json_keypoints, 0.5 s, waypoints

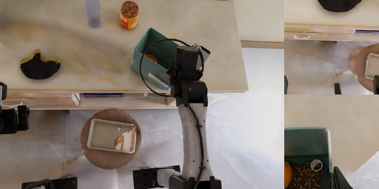R 399 -314 530, 55 -43 -71, -61 -79 0, 4. L 266 260 562, 47 0 -88, -1 -100 0, 98. Camera 129 -26 1211, 25 -16 -96, -9 -99 14
{"right": {"points": [332.9, -262.9, 615.7, 406.6, -305.1, 530.1, 392.2, -323.6, 530.1]}, "left": {"points": [209.9, 260.2, 668.6, 265.1, 200.7, 562.2, 266.6, 318.9, 562.6]}}

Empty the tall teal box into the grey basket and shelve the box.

{"right": {"points": [325.2, -237.2, 620.2, 385.8, -298.5, 536.1, 369.7, -310.6, 535.8]}, "left": {"points": [209.9, 260.2, 668.6, 265.1, 200.7, 562.3, 266.7, 318.9, 562.7]}}
